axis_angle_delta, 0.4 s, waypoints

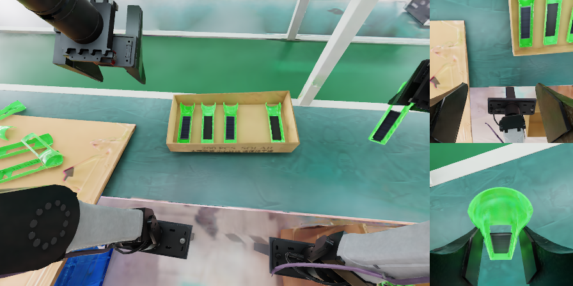R 404 -422 174, 68 -15 -72, -25 -97 -4, 44. L 277 258 312, 44 1 -90, 3 -100 0, 87. Camera 23 28 549, 46 8 -88, 13 -99 -2

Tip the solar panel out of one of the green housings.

right position: 3.1 -5.3 2.7; rotation: -0.32 -0.94 0.07 13.4; gripper: 0.0
left position: 0.0 0.0 0.0
